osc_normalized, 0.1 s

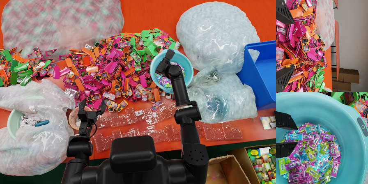R 653 -245 137, 33 -6 -94, -58 -80 -15, 33. L 477 227 214, 95 -14 -26, -15 -99 -1, 108. Camera 28 -31 1261, 40 -2 -92, -10 -99 -2

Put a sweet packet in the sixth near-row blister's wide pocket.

[0.013, -0.001, -0.051, 0.003, -0.006, 0.000, 0.38, 0.000, 0.000, 0.000, 0.000, 0.000, 0.000, -1.00]
